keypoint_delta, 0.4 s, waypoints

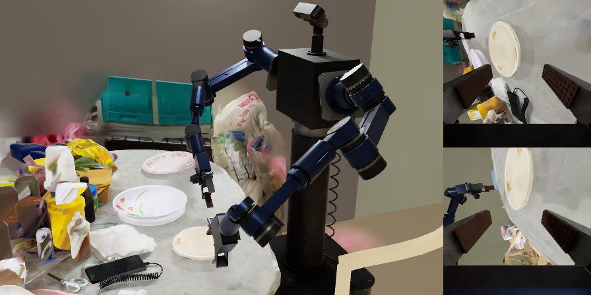R -35 757 1562, 22 45 -86, -7 89 45, 73. L -24 755 1250, -21 71 67, 19 70 -69, 74. Camera 851, 0 34 94, 100 0 0

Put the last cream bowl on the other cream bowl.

R503488519512491501503501499 L510485484502502496495496501
